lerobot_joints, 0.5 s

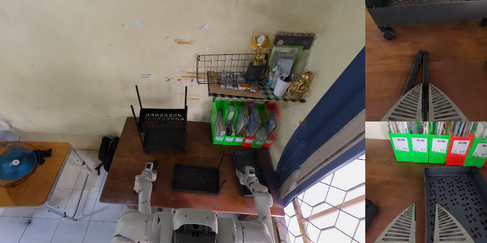R joints -92 -21 15 -116 13 -51 16, 497 -367 92, 70 8 -71, 11 -99 0, 39. L joints 84 -6 -11 -112 31 57 -35, 473 283 20, 57 -6 -82, -9 -100 0, 10. Camera -103 43 1389, 62 3 -78, 7 -100 2
{"right_j1.pos": -92.4, "right_j2.pos": -21.2, "right_j3.pos": 15.4, "right_j4.pos": -115.9, "right_j5.pos": 13.5, "right_j6.pos": -51.1, "right_j7.pos": 16.4, "right_grip.pos": 33, "left_j1.pos": 84.4, "left_j2.pos": -6.1, "left_j3.pos": -10.9, "left_j4.pos": -112.0, "left_j5.pos": 30.8, "left_j6.pos": 57.3, "left_j7.pos": -34.5, "left_grip.pos": 8}

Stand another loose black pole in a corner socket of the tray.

{"right_j1.pos": -92.4, "right_j2.pos": -21.2, "right_j3.pos": 15.4, "right_j4.pos": -115.9, "right_j5.pos": 13.5, "right_j6.pos": -51.1, "right_j7.pos": 16.4, "right_grip.pos": 33, "left_j1.pos": 90.9, "left_j2.pos": 3.7, "left_j3.pos": -4.9, "left_j4.pos": -122.0, "left_j5.pos": 33.6, "left_j6.pos": 55.2, "left_j7.pos": -39.6, "left_grip.pos": 0}
